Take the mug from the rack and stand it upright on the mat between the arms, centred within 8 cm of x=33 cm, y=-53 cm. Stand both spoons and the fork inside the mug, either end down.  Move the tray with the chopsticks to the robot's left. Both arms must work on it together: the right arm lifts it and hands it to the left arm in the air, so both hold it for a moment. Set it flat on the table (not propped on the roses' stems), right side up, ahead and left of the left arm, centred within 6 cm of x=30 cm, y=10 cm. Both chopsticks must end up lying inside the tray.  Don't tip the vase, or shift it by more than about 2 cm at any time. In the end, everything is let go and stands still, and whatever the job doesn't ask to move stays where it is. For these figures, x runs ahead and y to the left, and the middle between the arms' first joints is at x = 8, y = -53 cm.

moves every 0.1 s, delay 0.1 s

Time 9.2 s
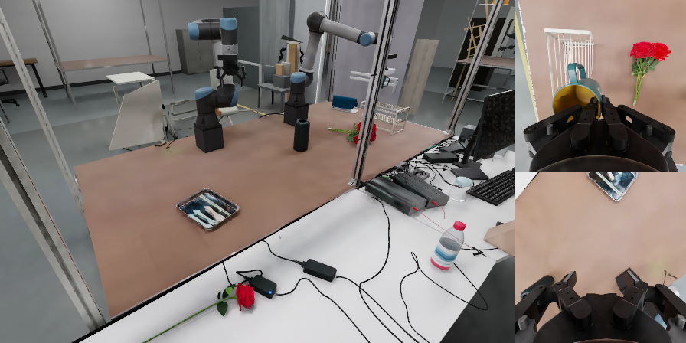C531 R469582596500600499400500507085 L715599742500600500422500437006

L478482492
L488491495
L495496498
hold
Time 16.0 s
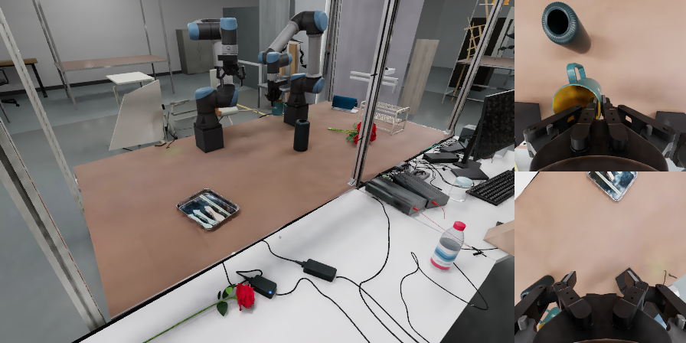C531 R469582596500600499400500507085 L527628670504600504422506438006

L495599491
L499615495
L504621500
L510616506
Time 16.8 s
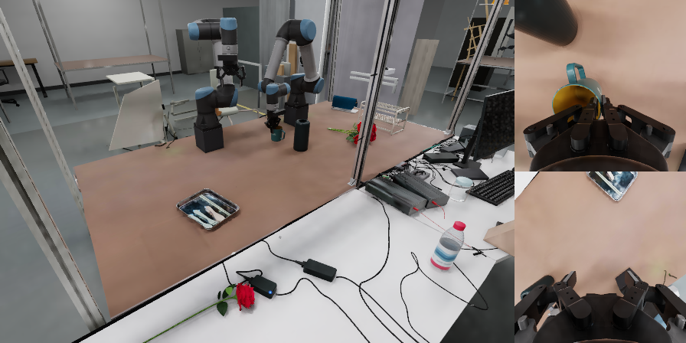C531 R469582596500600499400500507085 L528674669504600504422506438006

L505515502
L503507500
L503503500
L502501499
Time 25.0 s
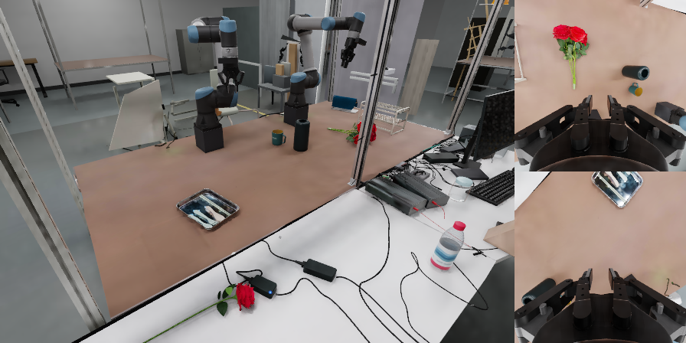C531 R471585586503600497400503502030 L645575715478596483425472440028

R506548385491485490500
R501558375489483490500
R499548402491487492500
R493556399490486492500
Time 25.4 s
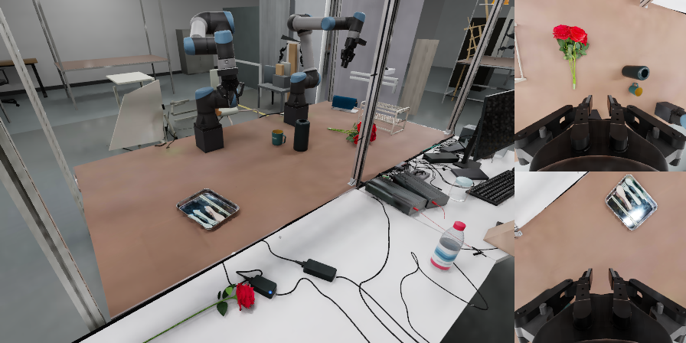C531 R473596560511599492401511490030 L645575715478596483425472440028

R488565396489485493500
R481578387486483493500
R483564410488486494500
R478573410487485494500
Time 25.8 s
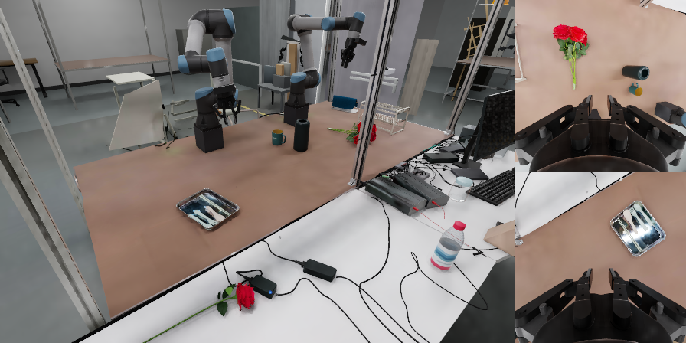C531 R471611535519597485404515477030 L645575715478596483425472440028

R472581412485484495500
R466593411483482495500
R471576431486486497500
R468581436485486497500
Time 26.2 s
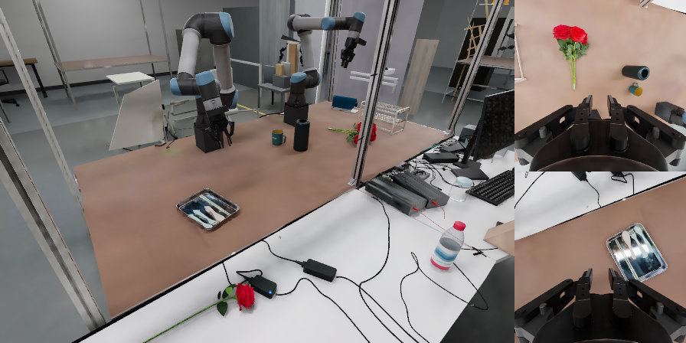C531 R466629513526593476409516463030 L645575715478596483425472440028

R465584443484486498500
R462590447483485499500
R460593452482484500500
R461590461482485501500
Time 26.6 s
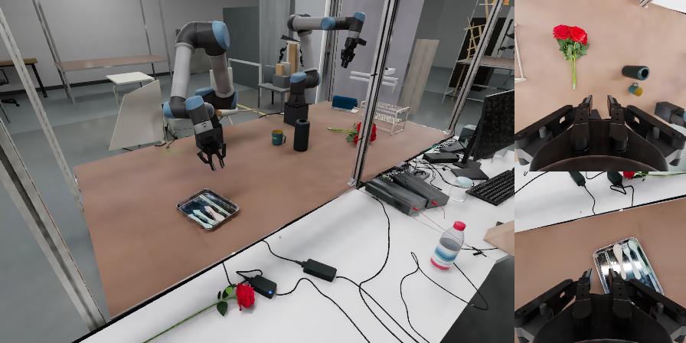C531 R458649498532589468414513450030 L645575715478596483425472440028

R464583470484487501500
R469572479486489501500
R475558486488491501500
R482543492491493501500
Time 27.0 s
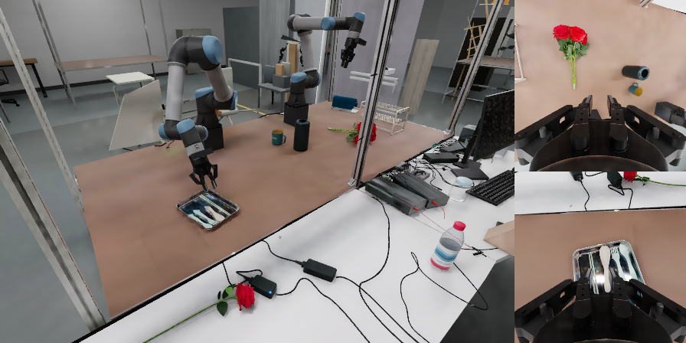C531 R450669490536584460421504439030 L645575715478596483425472440028

R488528495494496501500
R493516498497497500500
R496509499
R498505500
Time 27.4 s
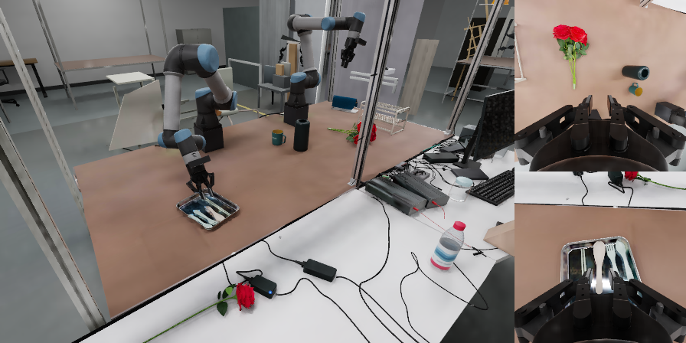C531 R446677488537582456423500436030 L645575715478596483425472440028

R499503500
R500502500
hold
hold
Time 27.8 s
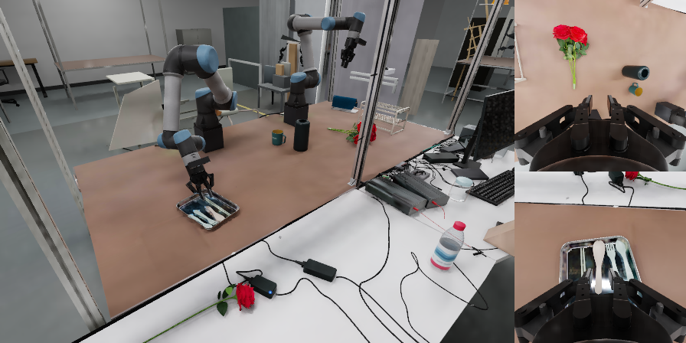C531 R446677488537582456424500435030 L645575715478596483425472440028

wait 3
R502515498
R507544495500501501500
R510558495
R510552496
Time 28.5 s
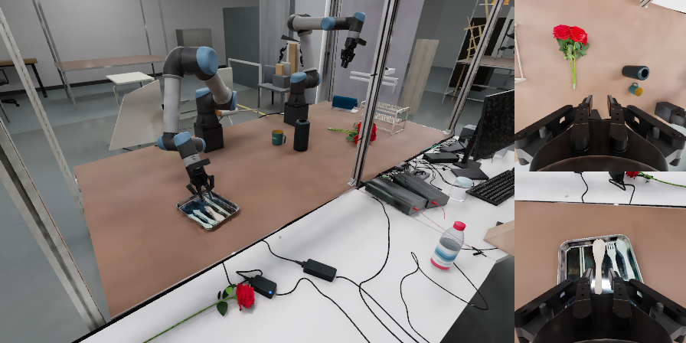C531 R446681488537582456424500435030 L645575715478596483425472440028

R508537498
R505521499
R503511500
R502505500
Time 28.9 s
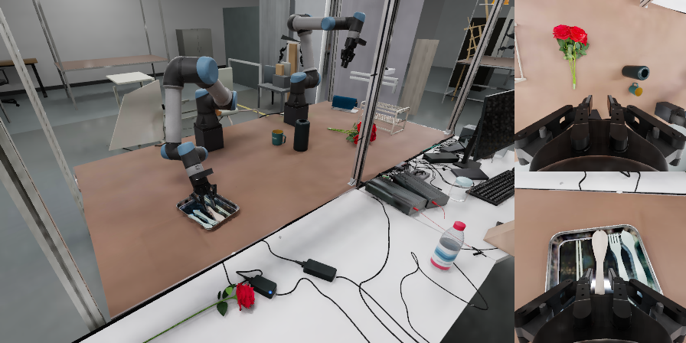C531 R448692487537582456423500436030 L645575715478596483425472440028

R501502500
hold
hold
hold
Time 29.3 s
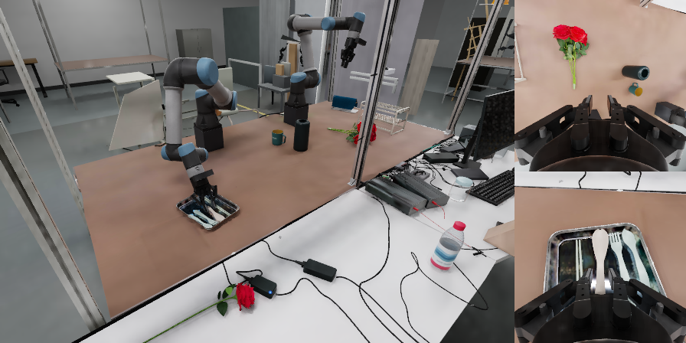C531 R448693487537582456423500436030 L645575715478596483425472440028

hold
R500499500500501499470
R500499500500501499470
R500499500500501500470
hold
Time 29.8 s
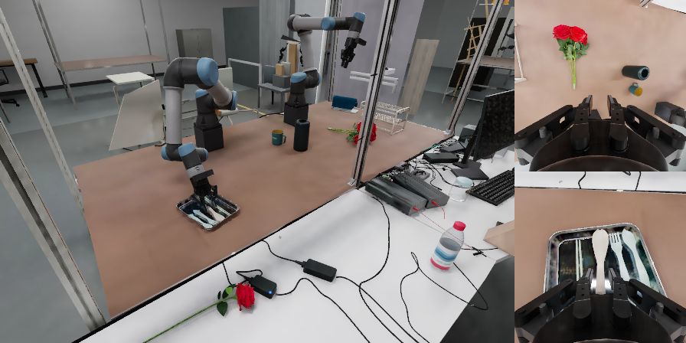C531 R448693487537582456423500436024 L645575715478596483425472440028

R500500500500500500483
R500500500500500500486
R500489500500500500486
R500478500500500500486
R505461510501500500490
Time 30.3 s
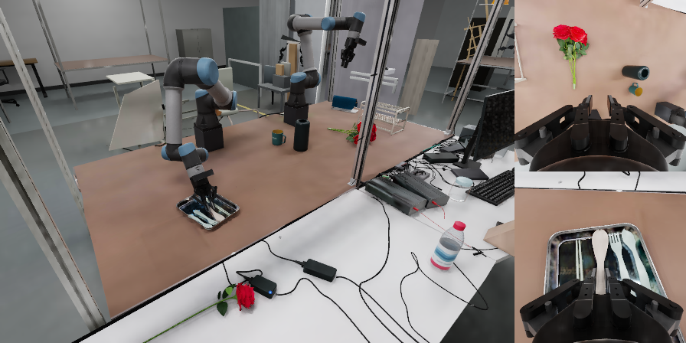C531 R448692487536582456423500436014 L645575715478596483425472440028

R509446519502501501490
R516440533504502501490
R521438544506502502490
R518452538505502502490
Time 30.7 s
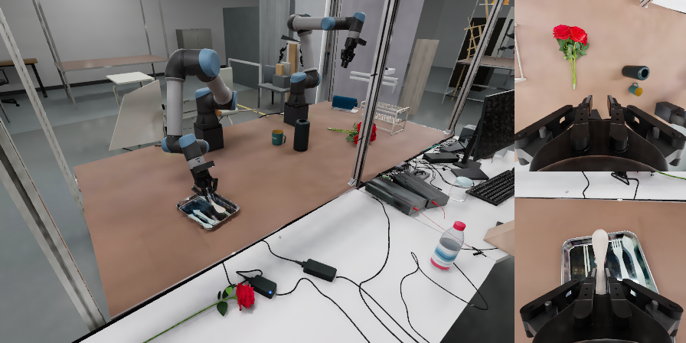C531 R450681491536583457422501437014 L645575715478596483425472440028

R513467528503501501490
R508481516
R504489508
R502494503
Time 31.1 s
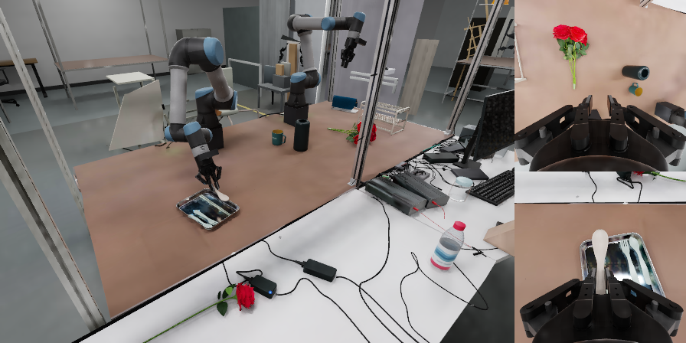C531 R454673499534585459422502438014 L645575715478596483425472440028

R501496501
R500497500
hold
hold
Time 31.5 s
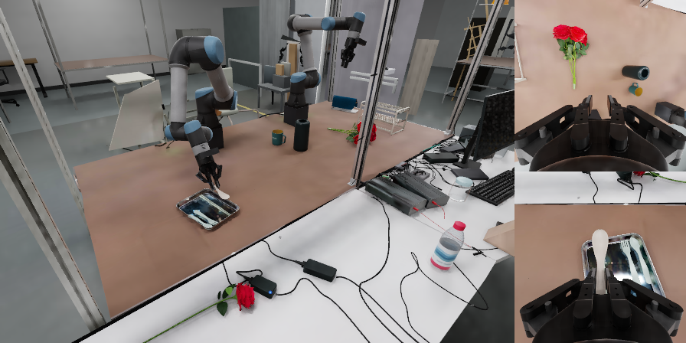C531 R454671499534585459422502438014 L645575715478596483425472440028

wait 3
R504501501501500500490
R515500506503501498490
R533498514507501496490
R556496525511501493490
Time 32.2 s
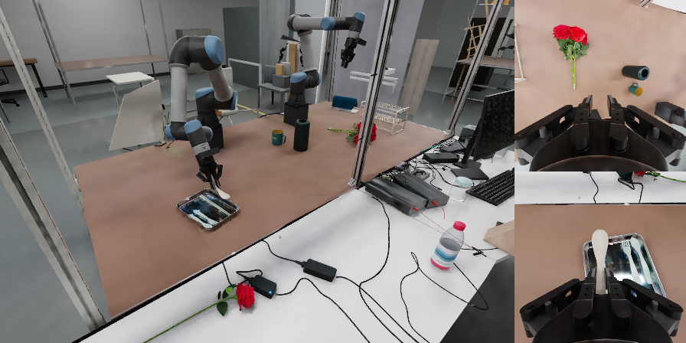C531 R455671500535585460421503438014 L645575715478596483425472440028

R578493539516502491490
R599491554521502489490
R616488572526503488490
R593490561521502490490
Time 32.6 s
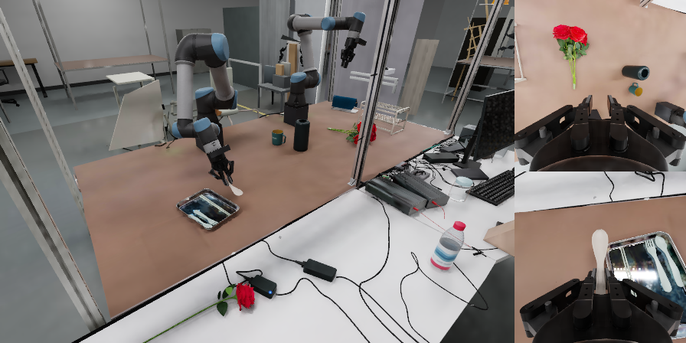C531 R472670508540587470421516440014 L645575715478596483425472440028

R601488575524503491490
R607486592528504492490
R585488577523503495490
R594485597528504496490
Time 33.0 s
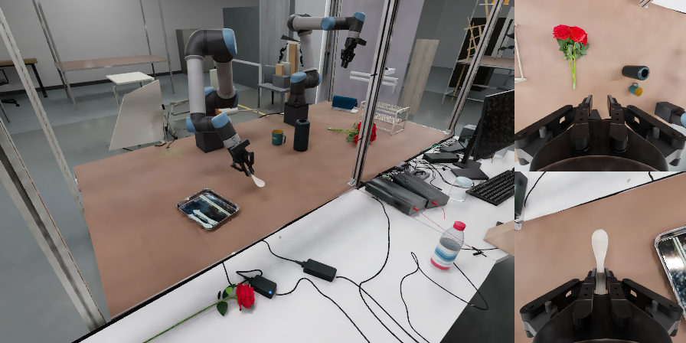C531 R496667526546588487422533447014 L645575715478596483425472440028

R568488575521503498490
R577485598527504500490
R583481622532504502490
R567484603527504503490
